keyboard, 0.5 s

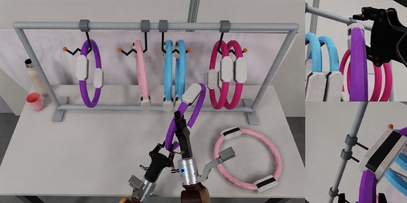R 80 663 462, -17 -45 88, 32 82 48, 42. L 50 790 424, 49 -48 73, 83 1 -56, 22. Camera 1008, -1 79 62, 100 1 0

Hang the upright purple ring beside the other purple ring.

R> d6 f1 s8 z14 L> a1 x22
